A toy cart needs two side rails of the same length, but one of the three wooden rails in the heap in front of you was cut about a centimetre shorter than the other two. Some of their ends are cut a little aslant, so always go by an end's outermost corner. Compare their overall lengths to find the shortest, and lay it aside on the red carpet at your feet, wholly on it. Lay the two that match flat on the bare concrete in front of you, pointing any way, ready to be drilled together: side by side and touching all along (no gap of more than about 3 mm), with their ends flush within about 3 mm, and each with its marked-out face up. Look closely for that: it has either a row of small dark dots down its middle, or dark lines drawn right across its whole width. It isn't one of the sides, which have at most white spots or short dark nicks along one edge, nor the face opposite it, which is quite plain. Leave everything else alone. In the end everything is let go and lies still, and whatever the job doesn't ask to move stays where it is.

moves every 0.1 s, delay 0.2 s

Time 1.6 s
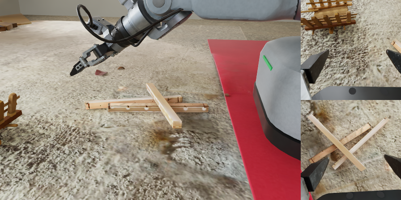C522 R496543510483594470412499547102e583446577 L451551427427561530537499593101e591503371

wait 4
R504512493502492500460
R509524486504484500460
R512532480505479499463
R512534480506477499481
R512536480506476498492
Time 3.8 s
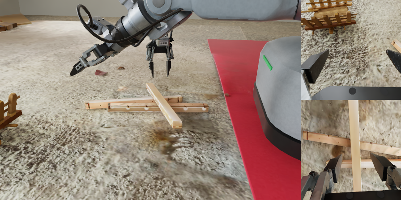C522 R508575493504599484403500477055e559455561 L451551427427561530537499593101e591503371

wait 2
R500518500
R500536500
R504545501
R503544503 Le494496485
R501536503 Le492495482
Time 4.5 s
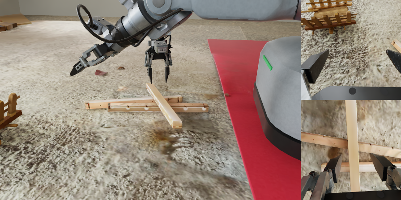C522 R507583492503599483403499477055e558458558 L451551427427561530537499593101e590503370

R502529503
R502520503
R502514502e504511495
R502508501500500500460e504507498 Le494496487
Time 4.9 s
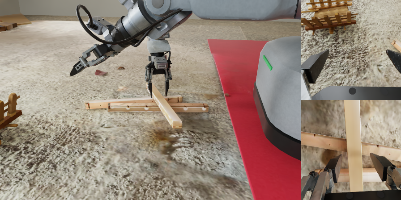C522 R507595492504599483403500477055e557465553 L451551427427561530537500593101e589502367

R503503499499500500460 Le494496487
R501501498499499500460
R501501499500500500473
R501501500500500500473
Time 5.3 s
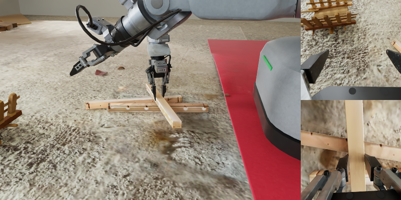C522 R507598493503599483403499477028e558467552 L451551427427561530537500593101e588501364

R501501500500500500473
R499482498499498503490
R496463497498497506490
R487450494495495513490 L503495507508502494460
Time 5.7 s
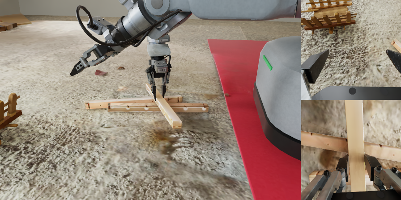C522 R507597493503599483403499476028e558466553 L451551428427561530537499593101e587501364

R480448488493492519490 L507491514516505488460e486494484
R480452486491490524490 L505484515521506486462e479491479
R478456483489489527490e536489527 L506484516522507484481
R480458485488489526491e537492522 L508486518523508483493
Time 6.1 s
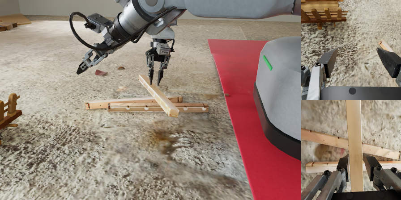C522 R501580492483596477408477470019e566458564 L454549433436563544540479589067e584499360

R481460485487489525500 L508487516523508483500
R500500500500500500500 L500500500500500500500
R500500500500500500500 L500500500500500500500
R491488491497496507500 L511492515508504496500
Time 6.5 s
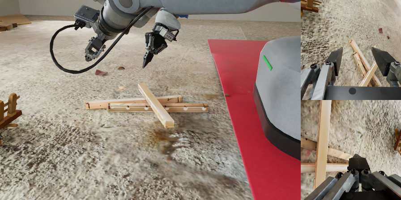C522 R494567489461584463422448464000e578454572 L454543437450560563540452578055e573493349

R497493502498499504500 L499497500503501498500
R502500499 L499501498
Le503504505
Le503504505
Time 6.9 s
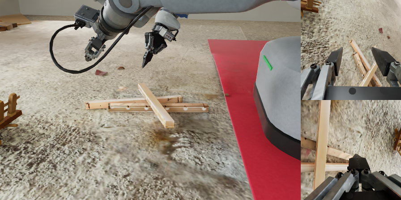C522 R492564487457580459427442464000e578454572 L457541441455557569541445573055e573493348

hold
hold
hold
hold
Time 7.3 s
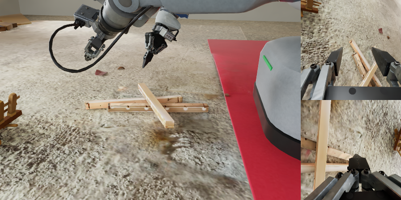C522 R492564487457580459427442464000e578454572 L457541441455557569541445573055e573493349

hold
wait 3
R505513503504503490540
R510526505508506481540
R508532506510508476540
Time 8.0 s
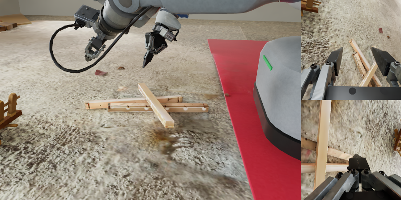C522 R493566487459582460425445464004e576455571 L457541441455557569541445573055e573493350

R509535510511509474528
R506536512510509477516
R504535512510508480507
R504534512508506485500
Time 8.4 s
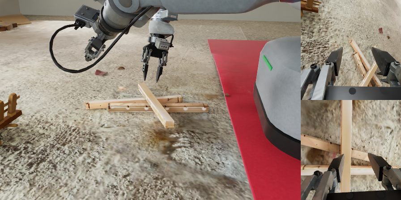C522 R499579488487596474408479467050e564459562 L457541441455557569541445573055e573493350

R500531508505504491500e487519474
R501529508503503495500e497518482
R501526504
R499518503
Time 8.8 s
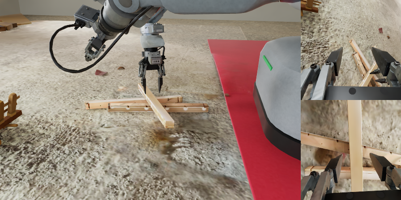C522 R501593491504598483404499473054e556466550 L457541441455557569541445573055e573493350

R498513503
R498507502500500500460
R499503501500500500460
R499501501500500500460
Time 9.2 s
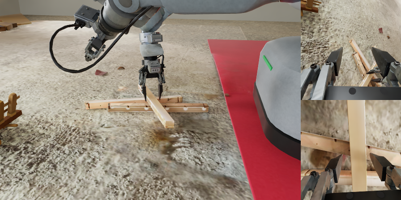C522 R501598491505598483404500473049e556470547 L457541441455557569541445573055e573493350

R500500501500500500474
R500500501500500500473
R500501501500500500473
hold
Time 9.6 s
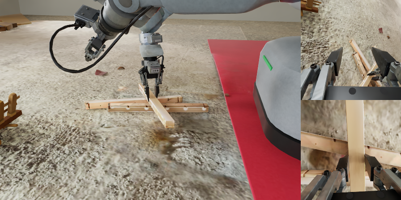C522 R501598491504598483404500473028e556469547 L457541441455557569541445573055e573493349

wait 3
R500489501
R500477501
R495466498499498505490 Le493490486
R489461492496497510490 Le490486482
R487459489493494516490 L499501498
R484458488492492521490
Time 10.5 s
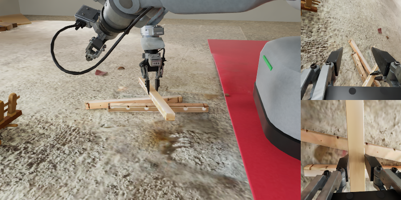C522 R500588492499598482404494472028e559465555 L457541441455557569541445573055e572491347

R483457486490490524490 Le489486484
R482457483488489526490 Le486481479
R482458485487490526490e537493523 L503498504506502495500
R484460486487490525490e535497518 L507494512514504489500
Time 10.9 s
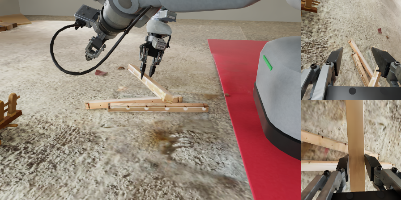C522 R493574489473592470414463464028e569459565 L457541441455556569541444572055e569489344

R483460487485490525490 L506492513518505485500e475486492
R482460488485490524490 L504490512520505484500e470484492
R482461491485491523490 L504493510519506484500
R480461493484492523490 L505494510520506483500
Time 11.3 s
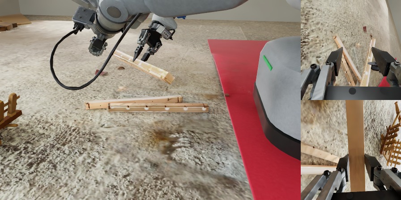C522 R485556483447565445445425464028e581457572 L461536449471543585534421551055e561485342

R480463495483492522490 L504493511520505483500
R479465496482491522490 L506498508518506483500
R479467495483492520490 L505500506516506484500e452473504
R479471498484493518490 L503502503514505484500e452473509
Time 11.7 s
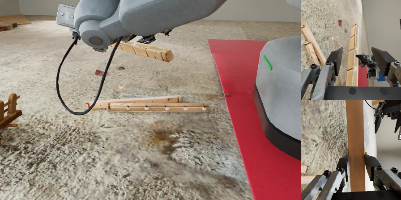C522 R478539478441528424478404481028e582461570 L465529457489517598518403519055e547480344

R483477499488495514490e486520481 L499505498509503489500
R486484501491497510490e488515484 L497507496506501492500
R492491503495499505490 L495506492502499495500
R495498502 L495508489498498498500
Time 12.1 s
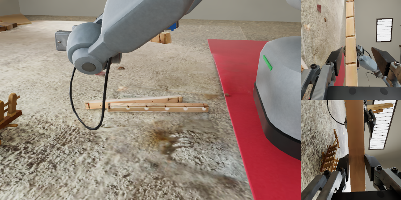C522 R473529476445503417498400498028e577467565 L468526462498500600503400500055e534475349

R498498501 L493506487498498499500
R498497500 L493506488498498500500
R498497500 L493505488498497500500
R498497500 L494504489498497500500
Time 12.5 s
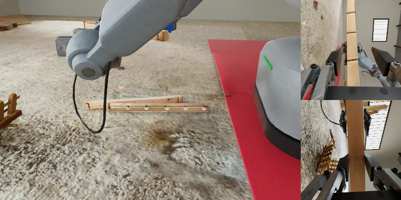C522 R472529477445500416500400500028e576468563 L469527462499498600500400498055e531474351

R498497500 L495504492
R499498500 L498502496
L497500497
L498500498
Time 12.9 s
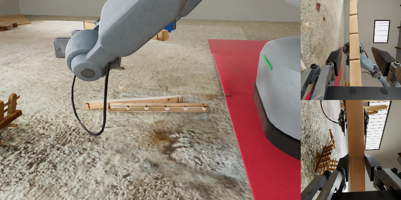C522 R472528477445500416500400500028e576468563 L468528460498499600500400499055e531473350

hold
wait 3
R501500499 L513501513
R502501499 L526501526
R502501499 L534500532
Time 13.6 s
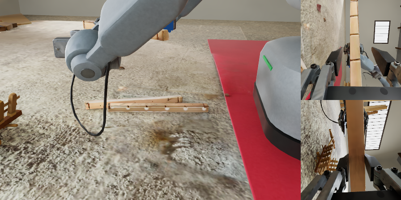C522 R472528477445500416501400500028e576468563 L467528460496500600501400500055e531473349

L532498529e503499496
L521498519e498495497
L516500513
L506499506500500500460
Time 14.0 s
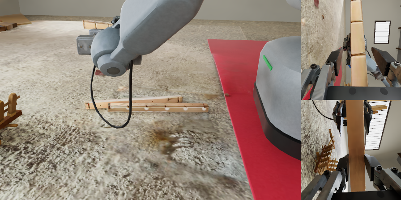C522 R472528477445499416501400500028e576468563 L478529471496500600500400500055e534474348

L502499502500500500460
L501500500500500500460
L500501499500500500473
L500501499500500500473
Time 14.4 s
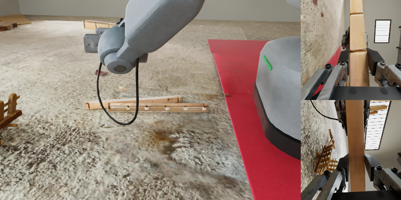C522 R472528477445499416501400500028e576468563 L480528473497500600501400500028e533473347

L501500500500500500473
R500500500500500500527 L500500500
R500500500500500500527
R500500500500500500524
R500500501500500500508
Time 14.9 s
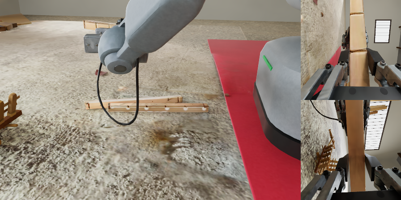C522 R472528477445499416501400500038e576468563 L480529473497500600501400500028e533473347

R500500501
R499501500
R499501500
Re496497501
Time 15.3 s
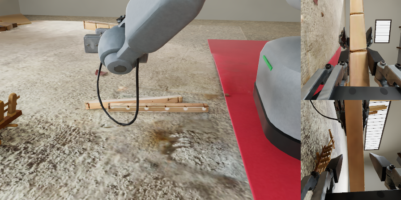C522 R472528477445499416501400500053e576468563 L480529473497500600501400500028e533473347

R513501513501499499500
R525502526502499499500
R530510531508499498500 L501513496493497506490e499489490
R530515522512497497500 L502525492485493512490e503485482
R526520510517495495500 L506532489480492515490
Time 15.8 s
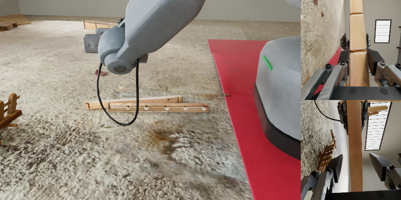C522 R480530486446505416499400495053e580463568 L479531472494504600504400504028e534472345

R519524504522494494500 L508531492480493516490
R516526498525493494500 L510533492479493516490
R515526496525492494500 L509534491478492515490
R516527495526492494500 L509534491477491514490
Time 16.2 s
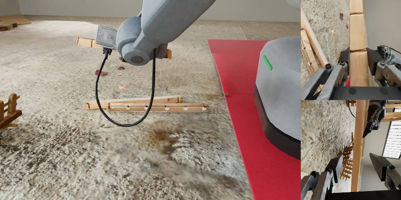C522 R488541490453531418493405468053e584456574 L479545467480528594522408532028e536468339

R516527495526492494500 L509534492477492514490e510508499
R516527495525493494500 L509534492476492513490e508513505
R515528495525493494500 L508534493476491512490
R516528494526492493500 L508533495476492511490
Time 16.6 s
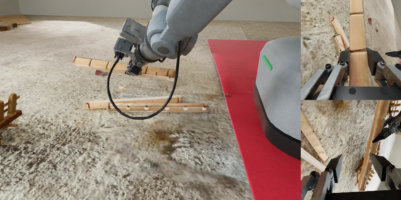C522 R495556490467569436489429430053e581450575 L480563460457555571534437570028e539469338

R515528494526492493500 L509536494475492510490
R515528494526492493500 L507538492475491509490
R516530495526492493500 L506539491475491508490
R515527496524493494500 L504544491479493506490e508533542
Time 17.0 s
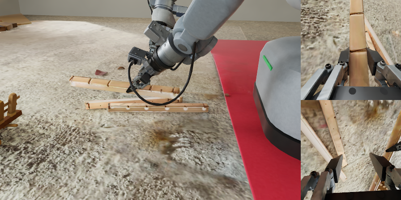C522 R500567490479590461491458410053e572451570 L481576457441567545532468589028e539477347

R514526498522494494500e469519468 L503547492483495505490e513532541
R510522501517496495500e477517472 L502547489489496503490
R509518499513497496500 L500542492493498501490
R505510502507498498500 L499530494496499501490
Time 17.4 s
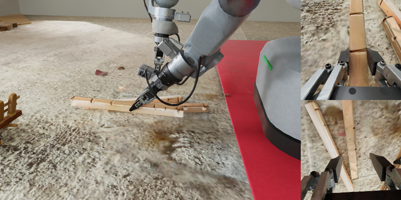C522 R505578489489599491498491400053e558457560 L483593455432570521525495597028e541489362

R503504500 L499519497
R501502503 L500509498
R501501502 L500503499
R501501502
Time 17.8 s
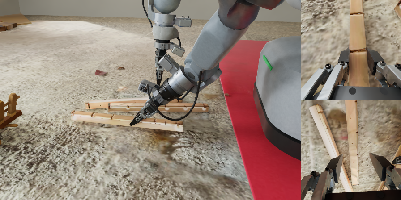C522 R507581489491600499500499400053e554460554 L483603453431571517524500597028e543493369

R501501502
hold
hold
hold
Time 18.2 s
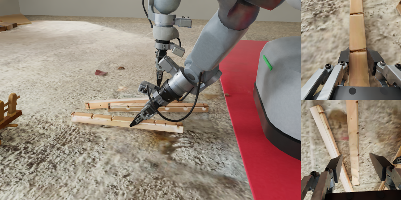C522 R507581489491600499500499400053e554460554 L482604453431571516524500597028e543493370

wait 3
R501518500 L500500499500500500522
R501536500 L500500499500500500522
R504545501 L500484499500500500519
R502544502 L500468499500500500506
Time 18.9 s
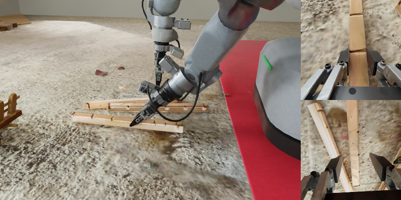C522 R506585489491600499501499400053e554461553 L483603453431570517524500597036e543493369

R500535503 L499457502
R501528503 L500454504
R501519502 L500463503
R501514500 L500472503e502495488
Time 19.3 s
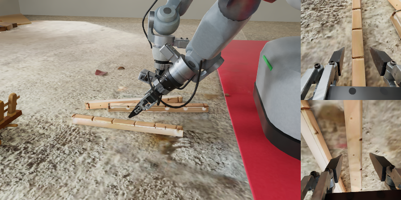C522 R507600489491600499501499400053e554468547 L483592452431570516524501597048e541490364

R501508499500500500460 L500485501e504499493
R501503499500500500460 L500495500
R501501499500500500460 L501501498
R500501499500500500472 L501501497
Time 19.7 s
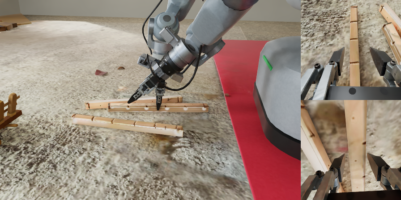C522 R507605490492600499500499400030e554470544 L482582453431570517524500597048e541487360

R500501499500500500472 L501501497
R501501499501500500472 L500501497
R501485499
R500469499
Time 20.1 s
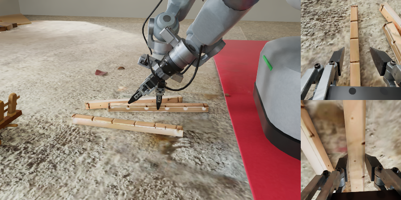C522 R507605490492600499500499400030e554470545 L482582453431570517524500597048e541487360

R502465509499504501490
R506471519498508501490
R518482538499513500490
R521487546500517501490
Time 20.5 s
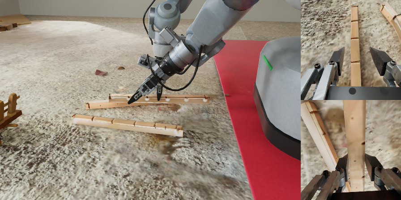C522 R508595493492600501496500400030e556466551 L482582453431570517524500597048e541487360

R526492553500520501490e543491535
R531497554499521500490e547492532
R534499557499523499490
R533498556499523500490
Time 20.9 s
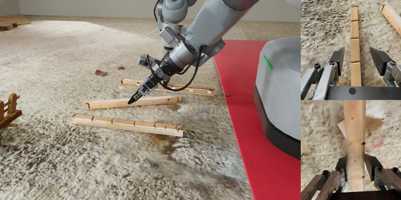C522 R517591514491600503471500404030e570460565 L482582453431570517524500597048e541487359

R536498553500523501490
R540498552500524500490
R544499548499524500490
R545498548500524500490e545483513
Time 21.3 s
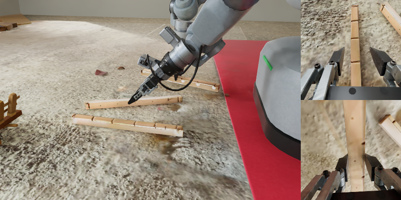C522 R531591538493600506440500420030e588454575 L482582453431570517524500597048e541487359

R551499544500525500490e544483510
R553499538499526500490
R557499534500525500490
R559498532500525500490
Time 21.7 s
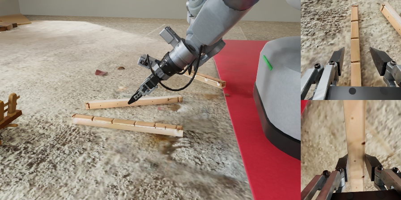C522 R550591558495600507415500447030e605446580 L482582453431570517524500597048e541487359

R564499526500525499490
R565499525500525499490
R566499519500524500490
R568499519500524499490
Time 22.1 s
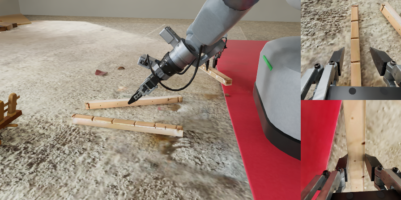C522 R574590571498600508402499482030e617437583 L482582453431570517524500597048e541487359

R562507514500520499490
R552514513501517499490
R537520509501512499490
R525524506500507499490
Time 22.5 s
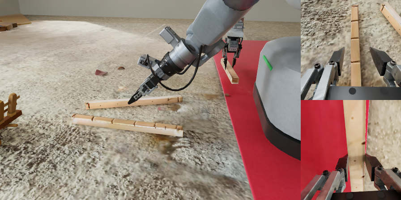C522 R600592578500600508401499517030e623431583 L482582453431570517524500597048e541487359

R510521502
R505516503
R502508502e504509498
R502503500e505504498
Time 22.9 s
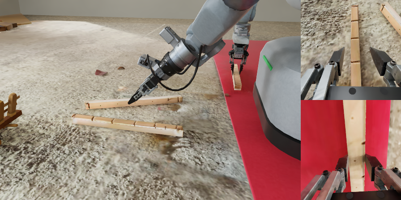C522 R605600580501600508403500523030e623436582 L482582453431570517524500597048e541487359

hold
hold
hold
hold
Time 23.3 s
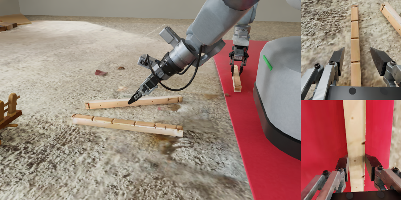C522 R606601580502600508403500523030e623437582 L482582453431570517524500597048e541487359

R501500500500500500522
R501501499500500500522
R497484497499501501519
R492466495499502501507
R478463486497506503500
R464471474495508505500
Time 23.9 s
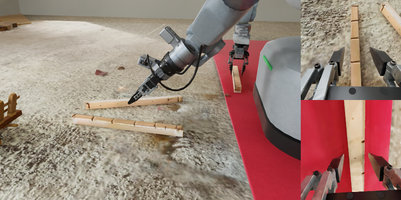C522 R606597580502600508403500524049e624435582 L482582453431570517524500597048e541487359

R451483465494511507500
R444490462493513507500
R438495459492514508500
R437496460493514509500
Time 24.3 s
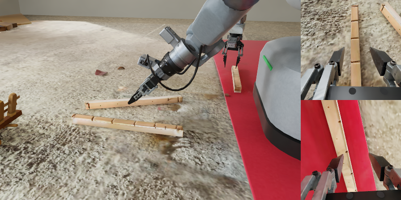C522 R593587571496600502407496538050e625427583 L482582453431570517524500597048e541487359

R438496461493514509500
R439496460493514508500
R438495462493515508500
R438495461493515508500
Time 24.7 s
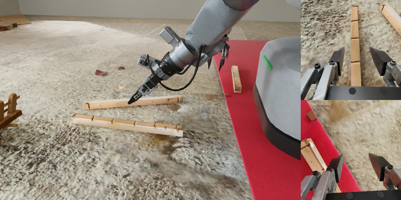C522 R569586556485599494418491557050e622434582 L482582453431570517524500597048e541487359

R439495461493514508500e494532493
R439495461493514508500e494535490
R442496461492515508500
R442497462493515508500
